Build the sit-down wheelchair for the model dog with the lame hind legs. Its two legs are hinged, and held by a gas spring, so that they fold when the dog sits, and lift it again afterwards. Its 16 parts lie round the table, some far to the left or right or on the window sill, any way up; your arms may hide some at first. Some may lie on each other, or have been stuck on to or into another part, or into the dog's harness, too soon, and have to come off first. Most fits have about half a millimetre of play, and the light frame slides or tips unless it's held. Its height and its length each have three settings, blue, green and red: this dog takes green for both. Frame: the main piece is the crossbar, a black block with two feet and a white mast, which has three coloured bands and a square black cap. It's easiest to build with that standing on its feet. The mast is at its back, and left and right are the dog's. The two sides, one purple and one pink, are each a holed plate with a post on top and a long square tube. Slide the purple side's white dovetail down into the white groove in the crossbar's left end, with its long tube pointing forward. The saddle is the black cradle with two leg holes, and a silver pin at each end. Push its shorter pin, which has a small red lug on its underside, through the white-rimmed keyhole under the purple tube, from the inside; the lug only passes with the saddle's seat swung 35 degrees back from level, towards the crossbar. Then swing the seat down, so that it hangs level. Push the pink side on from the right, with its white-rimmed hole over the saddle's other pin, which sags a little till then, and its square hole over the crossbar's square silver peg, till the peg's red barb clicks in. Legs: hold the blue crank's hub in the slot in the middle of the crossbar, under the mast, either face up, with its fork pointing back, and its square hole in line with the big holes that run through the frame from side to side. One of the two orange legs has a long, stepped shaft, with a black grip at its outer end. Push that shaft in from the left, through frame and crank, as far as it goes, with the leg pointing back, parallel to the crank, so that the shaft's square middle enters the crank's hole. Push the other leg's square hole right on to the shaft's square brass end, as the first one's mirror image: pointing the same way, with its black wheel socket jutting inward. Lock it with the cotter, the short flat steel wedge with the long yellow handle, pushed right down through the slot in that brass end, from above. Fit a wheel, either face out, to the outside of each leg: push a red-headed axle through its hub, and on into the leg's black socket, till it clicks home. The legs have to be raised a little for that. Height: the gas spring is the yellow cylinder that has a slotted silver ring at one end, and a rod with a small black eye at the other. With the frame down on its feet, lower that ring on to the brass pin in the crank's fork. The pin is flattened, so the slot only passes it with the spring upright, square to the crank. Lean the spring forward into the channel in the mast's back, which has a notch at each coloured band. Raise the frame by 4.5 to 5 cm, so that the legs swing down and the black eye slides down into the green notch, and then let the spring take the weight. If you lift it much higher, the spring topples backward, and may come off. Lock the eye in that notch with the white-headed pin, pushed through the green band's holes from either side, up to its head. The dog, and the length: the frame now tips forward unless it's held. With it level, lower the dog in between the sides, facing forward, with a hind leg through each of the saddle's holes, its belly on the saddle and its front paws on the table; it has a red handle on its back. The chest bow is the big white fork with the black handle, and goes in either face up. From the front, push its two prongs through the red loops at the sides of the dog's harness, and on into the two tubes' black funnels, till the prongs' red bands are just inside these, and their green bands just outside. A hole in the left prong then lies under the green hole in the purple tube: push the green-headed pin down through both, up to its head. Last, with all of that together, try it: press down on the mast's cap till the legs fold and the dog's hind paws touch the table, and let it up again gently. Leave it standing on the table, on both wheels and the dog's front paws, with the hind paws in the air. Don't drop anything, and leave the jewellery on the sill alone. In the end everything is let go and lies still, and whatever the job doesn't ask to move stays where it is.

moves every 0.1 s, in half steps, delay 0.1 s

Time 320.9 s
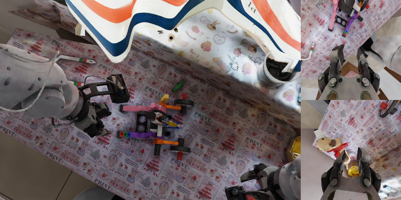C576 R568719240476597492468500595034e584587210 L472709280537592485528473408036e420578277

R551494462504468490500 L480506508509532496500
R549494462504468490500 L482506508509530496500
R544494465505470491500 L483504507509528496500
R529496477504480494500 L490502506507518497500
R512498488501494497500 L488502507507520497500
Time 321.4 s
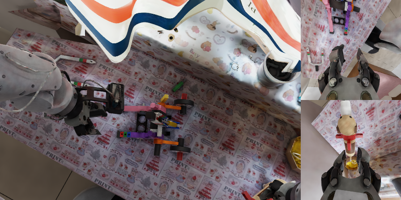C576 R579718232486599491445500583034e584583207 L468710280535592482503480402036e419578277

R501500497 L484504509509530496500
R499500498 L482504509511532495500
L483504507511532495500
L483504505509532496500
L482504508509534496500
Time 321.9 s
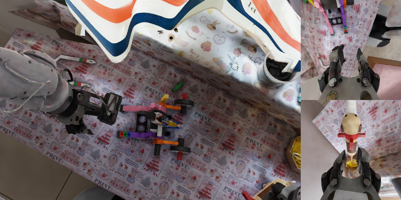C576 R580718231487599491444500583034e584583206 L464711281532593480471490405036e418579278

L483504507509530496500
L485504506507524495500
L488504507507520495500
L488504507507520497500
L489504505506520498500
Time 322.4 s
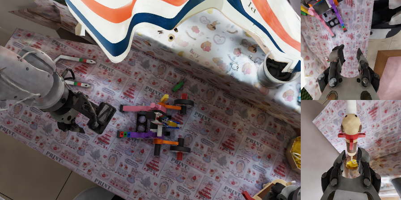C576 R580718231487599491444500583034e584583206 L460712282530593479448497414036e417580278

L487504505506520498500
L492502506506512498500
L497500503
hold
hold
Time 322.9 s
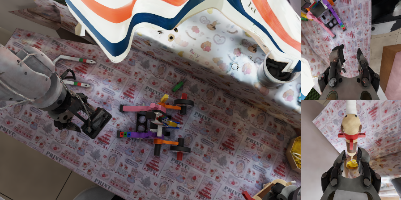C576 R580718231487599491444500583034e584583206 L459712282529593479441501419036e417580278

hold
R500504500
R499510498
R497514497
R497516497
R497516499
R497516499
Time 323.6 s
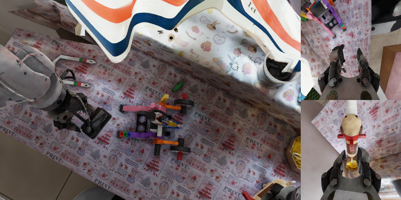C576 R579721231487599491444500583034e584584207 L459712282530593479441501419036e417580278

R497516499502500499500
R497512499
R496512495
R497514497
R497514497
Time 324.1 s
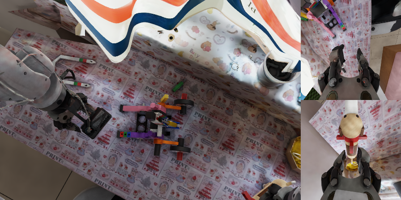C576 R579724230488599492444500583034e585586209 L459712282530593479441501419036e417580278

R497514499
R496514500
R496514500
R496514500
R497514499
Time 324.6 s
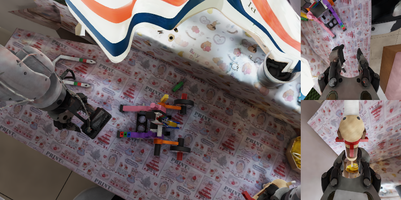C576 R579727230488599492444500583034e586589211 L459712282530593479441501419036e417580278

R497512499
R498508501499500503466
R498504501499500503466
R500502500500500500479
R499502498500500500488
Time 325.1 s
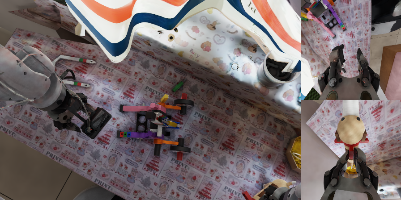C576 R578729230487599492444499583013e586589211 L459712282530593479441501419036e417580278

R500502500500500500488
R500500500500500500488
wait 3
R498478501
R496456502
R474456511500508500490
R453466517502516499490
R435478520502516499490
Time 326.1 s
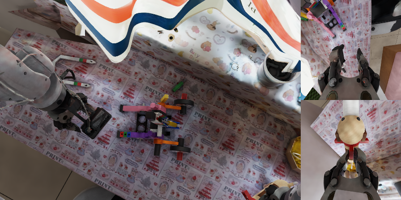C576 R575722231487599493449500586013e583585209 L459712282530593479441501419036e417580278

R430486520500518500490
R440492516500514500490
R440492516500514500490
R433492517500518500490
R439494514500514500490
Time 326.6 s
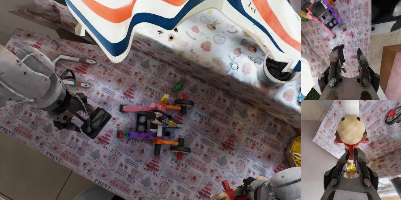C576 R559719236486599495465499594013e578582211 L459712282530593479441501419036e417580278

R439496514500516500490
R431496518500522500490
R436498513499516503490
R437500511499516503490
R432500513500524500490
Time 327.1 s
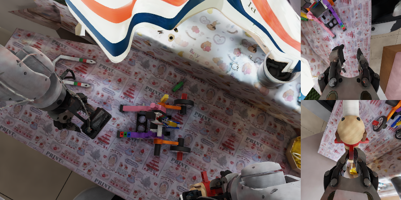C576 R542718240485599498486499599013e571582216 L459712282530593479441501419036e417580278

R436500513500520500490
R436500512500518500490
R430502514500524500490
R436502512501520502490
R436502513501520502490
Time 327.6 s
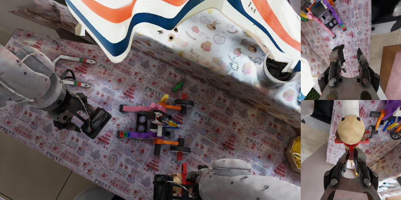C576 R528717244485599502506499600013e564584220 L459712282530593479441501419036e417580278

R431502516500524500490
R436502513499518503490
R437506515499520503490
R433508521500528500490
R443506515501520502490e499534524
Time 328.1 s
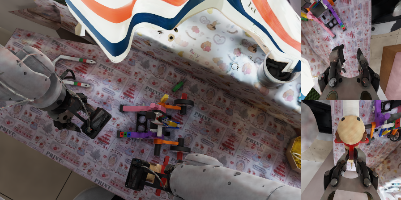C576 R513718248486599505529499596013e558587226 L459712282530593479441501419036e417580278

R443508515501520502490e506540526
R439510519499528503490
R448508515500520504490
R459510511499516503490
R462510513500516500490e502540521
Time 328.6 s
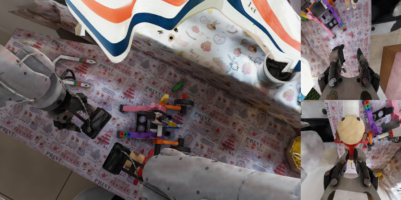C576 R501720252488599508548499588013e556595231 L459712282530593479441501419036e417580278

R462510512501514502490e507544521
R464508508500512504490
R480504504499506503490
R487508501
R492512501500502500490e515530509
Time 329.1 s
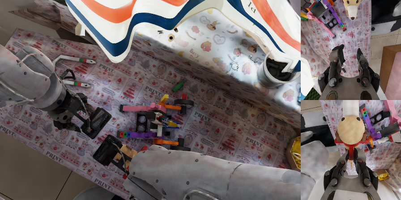C576 R495722255488599510557499582013e555602234 L459712282530593479441501419036e417580278

R494516502e519536509
R489514500
R492512501499502503490
R494514502
R496510502e513524505
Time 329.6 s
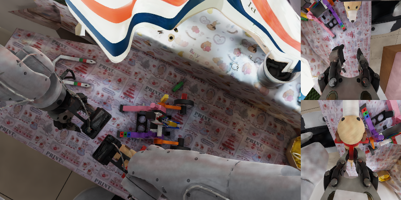C576 R495726255489599509558499582013e557608236 L459712282530593479441501419036e417580278

R496504500e514520503
R494500500
R494500502
R496500502
R496500502
R496500502
R496498502
R496498502
R496500502
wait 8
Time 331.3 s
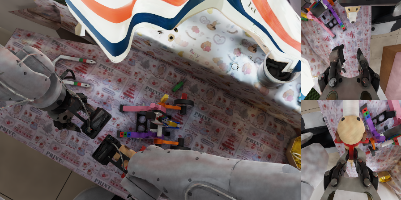C576 R494727255488599509558499582013e559610237 L459712282530593479441501419036e417580278

hold
R500504500
R500510500
R502508499500502500518
R502504499500502500518e507510501
R501502497500500500515
hold
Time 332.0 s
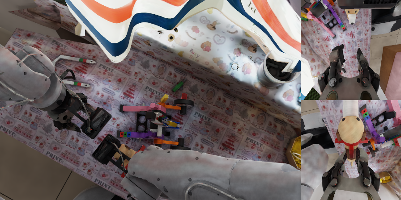C576 R494728255488599510558499581028e559611237 L459712282530593479441501419036e417580278

hold
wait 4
R518478497
R534456494
R542446517502488504500
R541446535502478506500
